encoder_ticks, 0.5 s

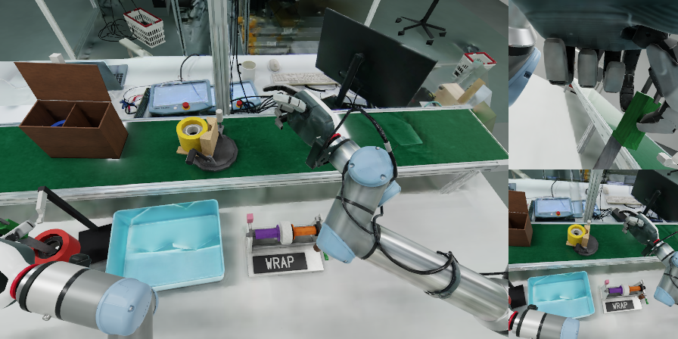R joints 45 -56 103 -207 -64 -5, 666 -40 393, 9 89 44, 83 18 -54, 96, tips 39 54 200, 46 166 207, 32 113 125, 3 132 142, -23 143 118. L joints -4 -112 -118 183 66 -69, 329 510 295, 79 35 -51, -40 92 2, 21, tips -18 102 189, -21 135 196, -19 114 125, -3 124 104, 16 127 84. Camera 154 25 818, 56 -4 -83, 1 -100 6
2557,1412,3224,-303,1322,1988,96,39,54,200,46,166,207,32,113,125,3,132,142,-23,143,118,2007,773,709,4132,2796,1263,21,-18,102,189,-21,135,196,-19,114,125,-3,124,104,16,127,84

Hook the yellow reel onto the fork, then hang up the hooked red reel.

2557,1412,3224,-303,1322,1988,96,39,54,200,46,166,207,32,113,125,3,132,142,-23,143,118,2049,766,739,4131,2834,1221,0,-18,102,190,-21,135,195,-19,114,125,-3,124,104,16,127,84
